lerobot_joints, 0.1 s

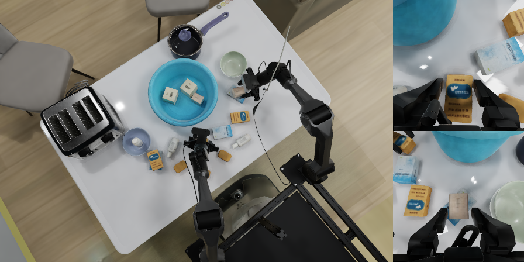R joints -11 128 -101 34 60 -89, 485 -273 58, 21 49 -85, 91 -41 -1, 48. L joints -29 128 -87 -14 35 26, 409 26 23, 27 -31 -91, -76 -65 0, 59. Camera 299 137 1258, 13 -10 -99, -61 -80 0
{"right_j1.pos": -10.6, "right_j2.pos": 127.8, "right_j3.pos": -101.3, "right_j4.pos": 34.5, "right_j5.pos": 60.1, "right_j6.pos": -88.6, "right_grip.pos": 55, "left_j1.pos": -29.3, "left_j2.pos": 127.7, "left_j3.pos": -87.1, "left_j4.pos": -14.5, "left_j5.pos": 35.1, "left_j6.pos": 26.4, "left_grip.pos": 67}

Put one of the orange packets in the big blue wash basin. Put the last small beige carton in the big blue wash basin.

{"right_j1.pos": -10.0, "right_j2.pos": 127.7, "right_j3.pos": -101.1, "right_j4.pos": 34.4, "right_j5.pos": 59.4, "right_j6.pos": -88.3, "right_grip.pos": 45, "left_j1.pos": -29.7, "left_j2.pos": 128.3, "left_j3.pos": -87.5, "left_j4.pos": -14.0, "left_j5.pos": 35.3, "left_j6.pos": 25.6, "left_grip.pos": 58}
